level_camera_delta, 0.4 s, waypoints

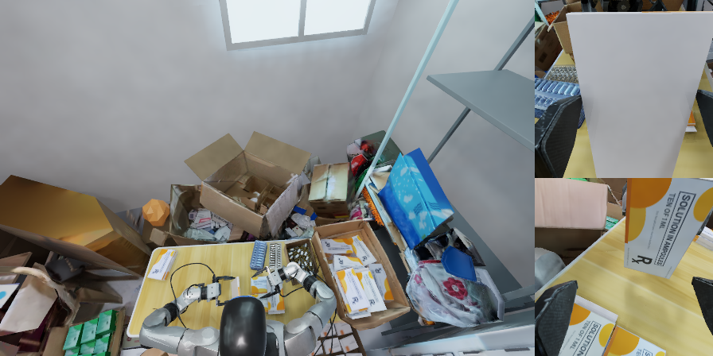R -71 982 253, -91 24 -35, -41 -27 87, 81. L -172 967 241, 94 29 19, 15 18 -97, 75. Camera 1125, -2 74 67, 100 3 0

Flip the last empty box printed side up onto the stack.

R494489502493507508501 L512487499501499486490
